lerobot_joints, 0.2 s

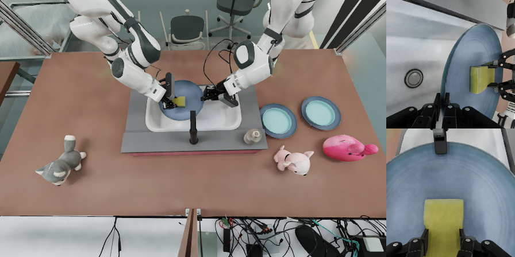R joints 17 8 24 -126 38 142 -79, 409 -85 215, -9 48 -87, 100 5 -8, 44. L joints -26 4 -17 -134 -76 149 21, 396 66 226, 2 -73 -69, 3 -69 73, 10. Camera 826 24 937, -34 -2 -94, 0 100 -2
{"right_j1.pos": 17.2, "right_j2.pos": 7.7, "right_j3.pos": 23.6, "right_j4.pos": -126.0, "right_j5.pos": 38.0, "right_j6.pos": 141.8, "right_j7.pos": -79.4, "right_grip.pos": 49, "left_j1.pos": -26.2, "left_j2.pos": 3.8, "left_j3.pos": -17.4, "left_j4.pos": -133.6, "left_j5.pos": -76.5, "left_j6.pos": 149.0, "left_j7.pos": 20.6, "left_grip.pos": 11}

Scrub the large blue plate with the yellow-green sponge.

{"right_j1.pos": 17.8, "right_j2.pos": 10.4, "right_j3.pos": 23.1, "right_j4.pos": -123.0, "right_j5.pos": 34.8, "right_j6.pos": 141.0, "right_j7.pos": -77.0, "right_grip.pos": 5, "left_j1.pos": -26.4, "left_j2.pos": 3.8, "left_j3.pos": -17.3, "left_j4.pos": -134.0, "left_j5.pos": -76.5, "left_j6.pos": 149.4, "left_j7.pos": 20.6, "left_grip.pos": 0}
